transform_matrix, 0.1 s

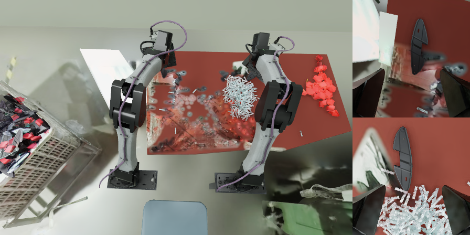R 523 -341 75, 40 -51 -76, -78 -63 1, 87. L 545 139 95, 66 17 -73, 24 -97 0, 87. Camera -40 32 854, 37 2 -93, 4 -100 -1
right matrix: 0.485 -0.775 0.405 0.523 -0.584 -0.631 -0.511 -0.341 0.652 0.011 -0.758 0.075; gripper: 0.087
left matrix: 0.711 0.244 0.660 0.545 0.178 -0.970 0.167 0.139 0.681 -0.001 -0.733 0.095; gripper: 0.087

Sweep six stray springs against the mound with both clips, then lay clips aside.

right matrix: 0.458 -0.788 0.413 0.531 -0.575 -0.616 -0.538 -0.342 0.678 0.009 -0.735 0.076
left matrix: 0.706 0.257 0.659 0.549 0.181 -0.966 0.184 0.134 0.684 -0.011 -0.729 0.079
